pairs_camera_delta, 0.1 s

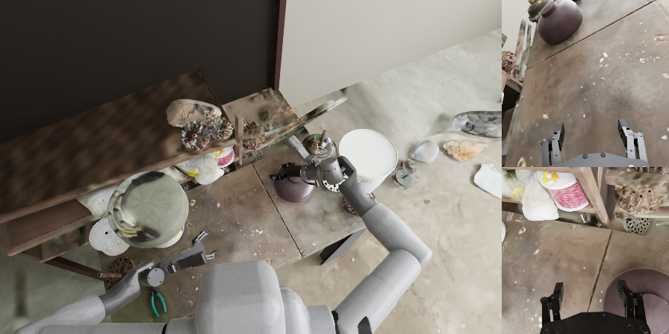R 109 17 1151, -62 1 78, 67 -51 54, 72. L -154 297 1125, 69 -26 67, 35 94 0, 72. Camera 1210, -2 -49 -87

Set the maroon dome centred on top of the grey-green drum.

R: position x=+36 y=-8 z=+16 rotation rx=+1.0 ry=+5.9 rz=-2.8 | L: position x=+18 y=-5 z=+15 rotation rx=-7.5 ry=-0.5 rz=-3.0 grip=-1
